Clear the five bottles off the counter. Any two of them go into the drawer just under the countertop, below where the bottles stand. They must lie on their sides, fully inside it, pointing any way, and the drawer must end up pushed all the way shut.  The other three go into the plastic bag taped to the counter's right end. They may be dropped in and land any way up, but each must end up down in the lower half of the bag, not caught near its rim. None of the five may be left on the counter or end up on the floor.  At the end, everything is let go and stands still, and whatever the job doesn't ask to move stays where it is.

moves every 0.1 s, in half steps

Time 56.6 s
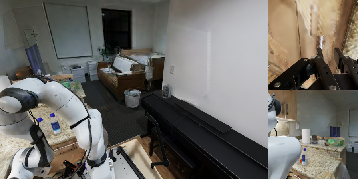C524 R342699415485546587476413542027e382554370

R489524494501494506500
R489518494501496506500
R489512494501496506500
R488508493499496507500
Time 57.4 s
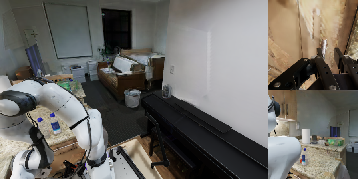C524 R341701415483545588477412541027e380556369

R498504496
hold
hold
hold
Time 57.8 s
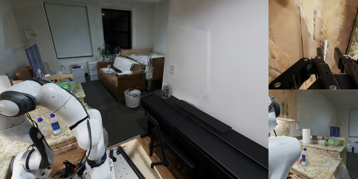C524 R341702415482545587478412541027e379556369

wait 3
R497508517
R496514529
R496516533
R496520537
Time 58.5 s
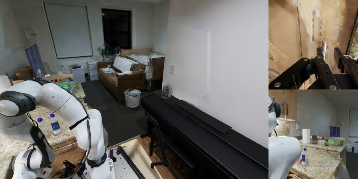C524 R340702417481545588478411540027e379557370

R496522533
R496522529
R496522524
R495520522
